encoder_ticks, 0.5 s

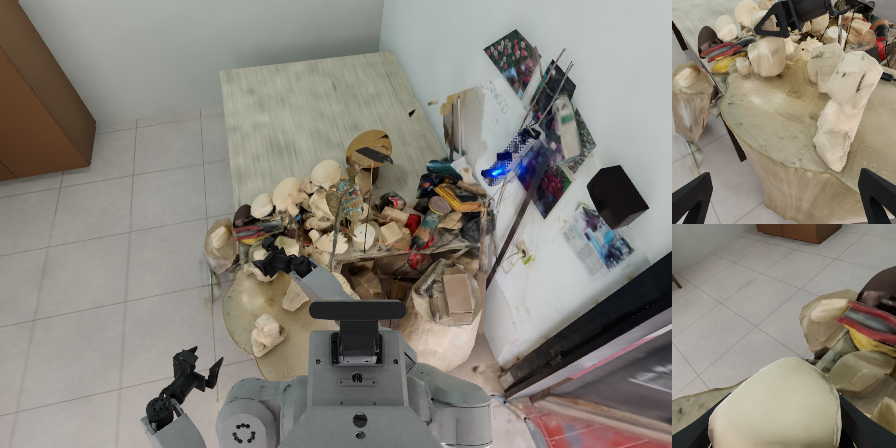R joints -26 5 46 71 -20 -30 13, 600 333 143, 42 81 -41, 82 -53 -20, 56. L joints -45 -4 55 -134 11 20 69, 214 434 235, 84 -33 -43, -37 -93 -1, 89. Camera -142 28 1487, 56 2 -83, 1 -100 -1
1750,2109,2569,2860,1817,1703,2196,56,1534,2007,2679,525,2168,2274,2830,89

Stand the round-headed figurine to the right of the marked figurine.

1767,2038,2578,3064,1755,1591,2167,15,1535,2007,2679,525,2168,2274,2830,89
